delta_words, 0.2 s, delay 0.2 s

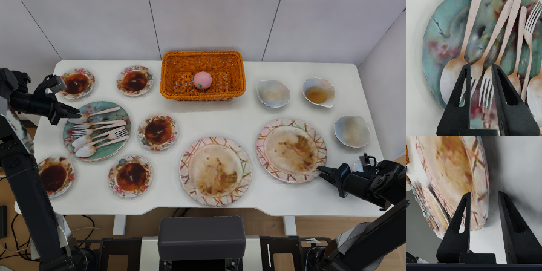R 380 832 264, -55 61 57, 42 79 -44, 29. L -413 775 446, 63 75 21, 54 -23 -81, 23. Camera 856, 0 90 43, 100 0 0

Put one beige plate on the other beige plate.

R left 14 down 5 away 11 ccw 1 close 29 L left 30 up 6 near 41 tipnear 19 ccw 24 tipright 6 open 9
